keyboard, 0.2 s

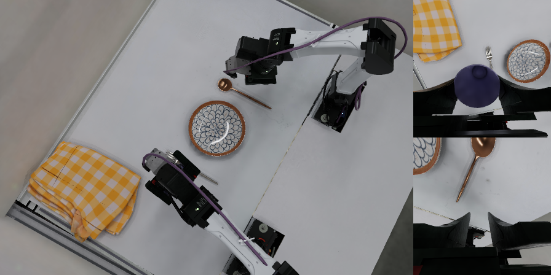R 183 1125 406, -16 99 -2, -8 0 100, 44. L -111 1056 67, -47 77 43, 66 -1 75, 82. Camera 1224, -1 98 17, 100 1 0

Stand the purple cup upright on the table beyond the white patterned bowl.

L> d2 r8 w28 e3 x15
